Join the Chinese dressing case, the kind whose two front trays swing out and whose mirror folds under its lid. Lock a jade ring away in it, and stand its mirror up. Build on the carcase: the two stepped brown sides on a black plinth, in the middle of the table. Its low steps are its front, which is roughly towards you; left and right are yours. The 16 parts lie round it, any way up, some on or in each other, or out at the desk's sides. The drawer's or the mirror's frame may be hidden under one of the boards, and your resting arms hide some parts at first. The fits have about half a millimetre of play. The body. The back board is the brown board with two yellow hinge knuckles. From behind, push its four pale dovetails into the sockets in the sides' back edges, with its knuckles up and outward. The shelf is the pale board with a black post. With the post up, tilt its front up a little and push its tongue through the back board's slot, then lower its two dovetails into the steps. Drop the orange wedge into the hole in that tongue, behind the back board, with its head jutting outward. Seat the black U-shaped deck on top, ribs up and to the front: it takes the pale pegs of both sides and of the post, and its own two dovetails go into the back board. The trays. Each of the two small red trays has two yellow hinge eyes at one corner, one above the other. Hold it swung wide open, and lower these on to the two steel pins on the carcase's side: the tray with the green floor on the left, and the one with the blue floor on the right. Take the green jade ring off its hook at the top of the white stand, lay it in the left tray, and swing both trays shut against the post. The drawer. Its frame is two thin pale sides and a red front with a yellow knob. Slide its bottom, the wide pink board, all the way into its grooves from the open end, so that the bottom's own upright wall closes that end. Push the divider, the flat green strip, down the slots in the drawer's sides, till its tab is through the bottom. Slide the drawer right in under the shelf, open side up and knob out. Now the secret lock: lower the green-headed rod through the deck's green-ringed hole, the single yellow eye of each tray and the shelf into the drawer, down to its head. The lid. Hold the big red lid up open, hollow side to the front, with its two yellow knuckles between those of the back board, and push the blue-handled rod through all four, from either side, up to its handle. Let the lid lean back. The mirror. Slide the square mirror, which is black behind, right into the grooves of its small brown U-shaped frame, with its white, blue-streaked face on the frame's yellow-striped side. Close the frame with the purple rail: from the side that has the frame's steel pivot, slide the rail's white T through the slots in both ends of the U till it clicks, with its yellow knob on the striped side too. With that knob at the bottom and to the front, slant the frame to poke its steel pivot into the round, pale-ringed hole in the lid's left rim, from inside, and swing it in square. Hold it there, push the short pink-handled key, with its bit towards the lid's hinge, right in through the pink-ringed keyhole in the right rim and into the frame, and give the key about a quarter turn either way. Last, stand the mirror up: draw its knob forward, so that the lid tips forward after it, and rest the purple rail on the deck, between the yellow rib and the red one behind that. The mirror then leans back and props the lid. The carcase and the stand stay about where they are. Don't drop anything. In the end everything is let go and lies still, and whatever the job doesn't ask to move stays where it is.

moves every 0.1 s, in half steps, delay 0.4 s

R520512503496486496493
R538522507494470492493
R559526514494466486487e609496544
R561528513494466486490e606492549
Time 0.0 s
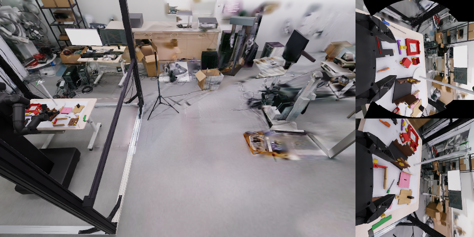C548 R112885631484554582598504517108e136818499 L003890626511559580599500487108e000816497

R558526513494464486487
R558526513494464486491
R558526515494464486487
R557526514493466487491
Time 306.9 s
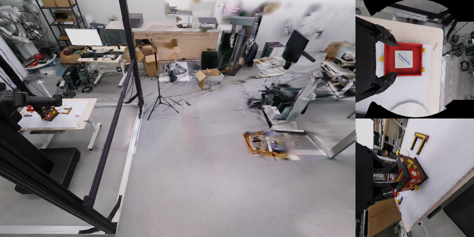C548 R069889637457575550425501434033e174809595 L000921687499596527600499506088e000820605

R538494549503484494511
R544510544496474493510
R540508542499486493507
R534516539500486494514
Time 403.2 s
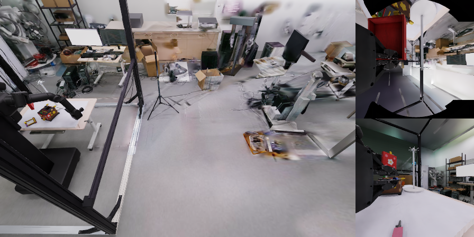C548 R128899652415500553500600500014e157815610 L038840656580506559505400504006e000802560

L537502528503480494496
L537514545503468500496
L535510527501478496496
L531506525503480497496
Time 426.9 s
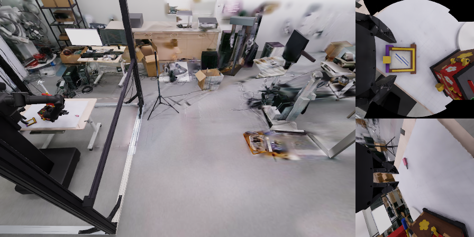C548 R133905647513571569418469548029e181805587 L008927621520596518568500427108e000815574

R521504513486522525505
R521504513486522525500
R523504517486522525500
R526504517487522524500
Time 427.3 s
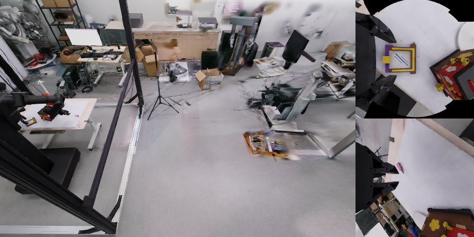C548 R137909646509582557433462564030e184800584 L008927621520596518568500427108e000815575

R528504517487522524500
R527506515485522524500
R530506518486524523500
R530506518487524524500
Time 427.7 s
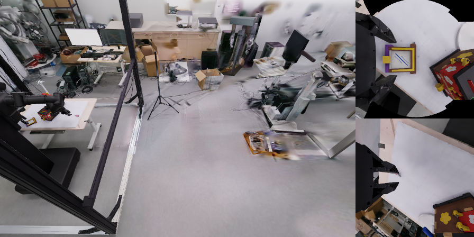C548 R140912646500589545452461579033e187795580 L008927621520596518568500427108e000815575

R530510515487522524500
R531510514486522523500
R531510514485522524500
R531510514485522524500
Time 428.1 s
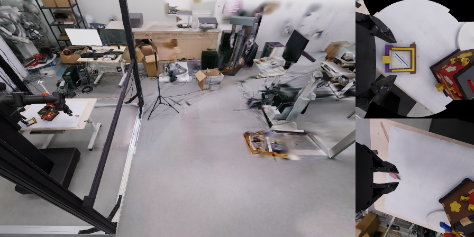C548 R144915647489594534473465590033e189792579 L008927621520596518568500427108e000815575

R531512514485524521500
R527514510483522523500
R527514507485522524500
R530514507485522521500
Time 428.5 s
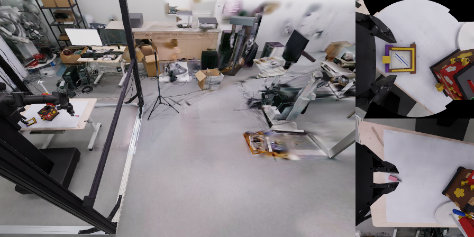C548 R149917648476594525494473596033e188792579 L008927621520596518568500427108e000815575

R524514504486518517500
R518512507490514513500
R513508504496506507500e496518499
R510506504496506507500e494520497
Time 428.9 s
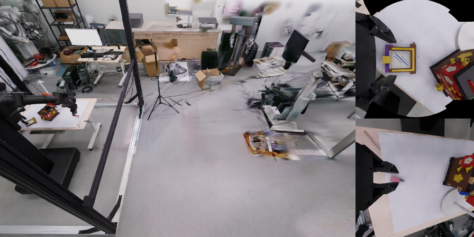C548 R153919648463591518513486598033e187794582 L008927621520596518568500427108e000815575

R511508503493512513500
R514510503490514513500
R516510501490510510500
R507504504497506506500
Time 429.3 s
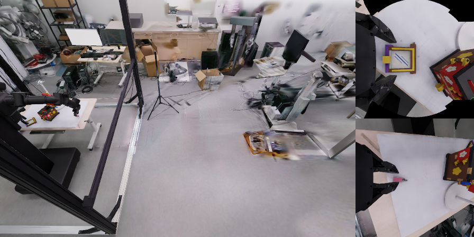C548 R155921649457589515520493598033e185798583 L008927621520596518568500427108e000815575

R506502506
hold
R501498504
hold
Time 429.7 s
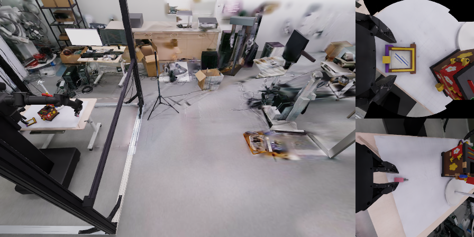C548 R157922649451586514528500596033e184802584 L008927621520596518568500427108e000815575

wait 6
R497508503 L503510500
R494514506 L504516501
R490516504500498500500 L506518500
R490514504 L504516499500502500500
R494510503 L503512497
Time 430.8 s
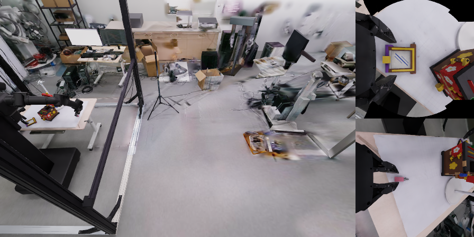C548 R157923650451586515528500596033e183802584 L008927621520596518568500427108e000815575

R494512500 L503510497
R494514500 L503512500
R493514499 L504514499
R496508499499498499466 L503510497500500500460
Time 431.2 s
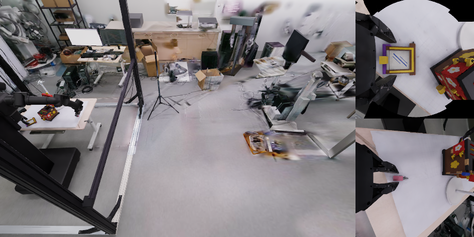C548 R155925651451586514528500596033e182805586 L009930622519596518568500426108e000817575

R499502499499498499466 L501504496500500500460
R499500499500500500476 L500500497500500500460
R497500497500500500481 L501500499500500500460
R497502497500498500481 L501500499500500500460
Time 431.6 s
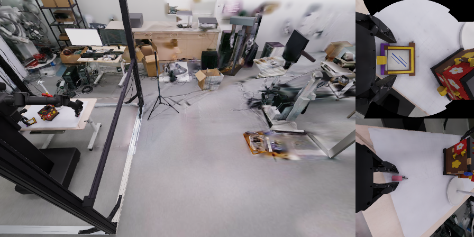C548 R155927651451586514528500596024e181806587 L009932622520596518568500426105e000818575

R500502497500498500481 L501500499500500500460
hold
R499502496
R499502496
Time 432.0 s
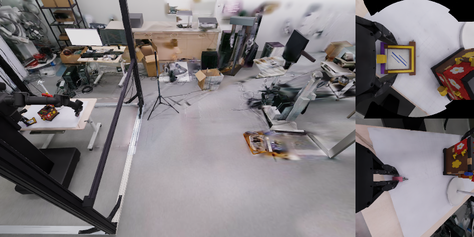C548 R154927651451586514528499596020e181806587 L009932622519596519568501426098e000818575

R499502496
R499502496
R499502496
R499502496
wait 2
R494474500504500499490 L501472499
R487448501508500497490 L504442499
R479444507518500496490 L513426510508496494490
R472456511525500494490 L523426517513492490490
R466466506523500494490 L527434507510492490490
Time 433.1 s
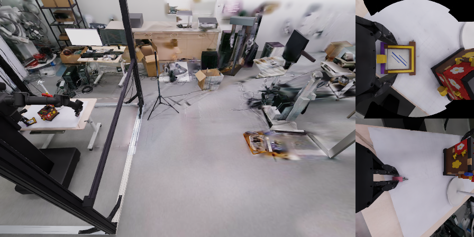C548 R154925651452586515527498596019e183803585 L010929620519597517568500426098e000816575

R469468503523500494490 L530436507513494490490
R469466506523500494490 L531434508514492489490
R469468503523500494490 L533432504511492489490
R480480500514500497490 L518458504507496493490
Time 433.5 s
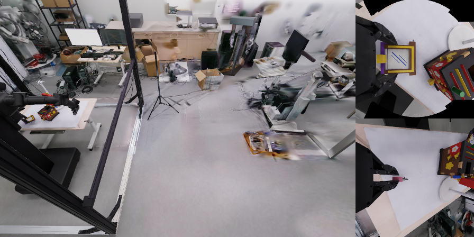C548 R149917653456585528527483595019e187796580 L015917622523594524571500429098e000812573

R480482497516500496490 L521458510510496493490
R479474504523500491490 L528448514511492491490
R466470500523500494490 L538440515511492489490e497500489
R467468502523500494490 L541446521513492490490e503510492
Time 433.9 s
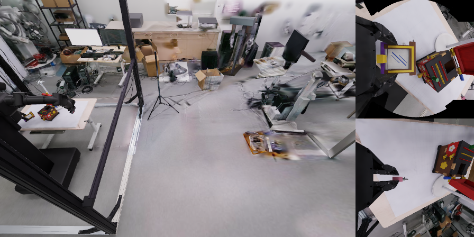C548 R143911654458581540526468591019e189792576 L021905623529590532574500432098e000808570

R466468500524500493490 L547450527514492489490
R467470502523500494490 L548454525511494489490
R467472499523500494490 L547462532510494490490
R470470502524500493490 L552466541511492489490
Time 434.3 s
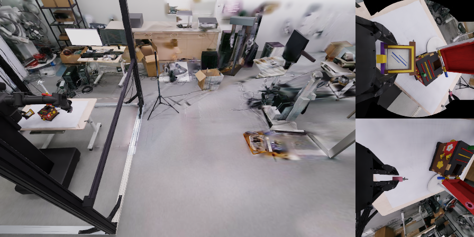C548 R138905656463575554524451584019e190790574 L027895626532585541578501437098e000808569

R467472499523500494490 L550468544513492490490
R467472502523500494490 L548476545511494491490
R466472500521500493490 L552478552511494491490
R465470502523500494490 L554480556513492490490
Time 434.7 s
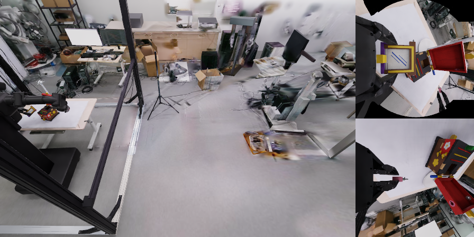C548 R132898657468565569521433572019e190791573 L039887632536579550581500442098e000815571

R476482499513498499490 L533488535507496493490
R479484499511498497490 L531490534506496494490
R477474506521500493490 L541486547508494494490e541540510
R465470502524500493490 L555480552511494491490e552548513
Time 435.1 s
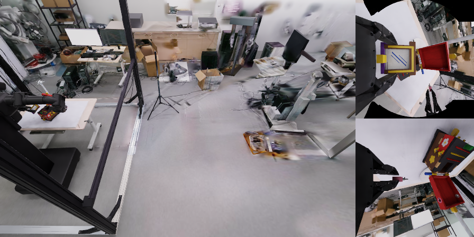C548 R126892658470554579518422560019e190793573 L049883641539572557584499445098e000823574

R475486497511500497490 L534488534507496493490
R476484499513500499490e494522497 L531492534506494494490
R476474504520500494490e490530499 L541488547508494491490
R467470502523500494490 L555480552511494489490
